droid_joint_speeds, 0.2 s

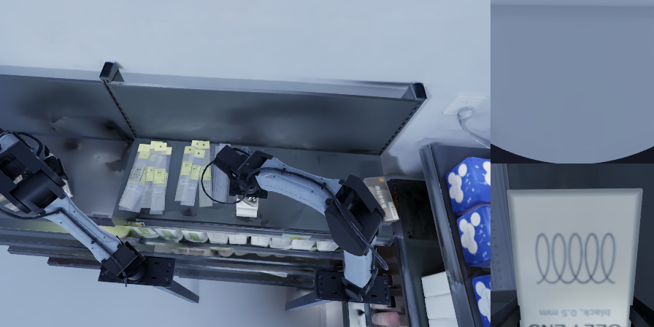R joints 56 112 85 -54 12 55, 252 7 76, 26 2 -97, 0 -100 -2, 63. L joints 54 126 93 -53 1 20, 255 651 9, 4 3 -100, 55 -83 0, 63. Camera -114 1 930, 47 2 -88, 7 -100 1

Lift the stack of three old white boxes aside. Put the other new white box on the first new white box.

[-0.01, 0.04, -0.06, 0.08, -0.02, -0.01, 0.59, 0.00, 0.00, 0.00, 0.00, 0.00, 0.00, 0.60]
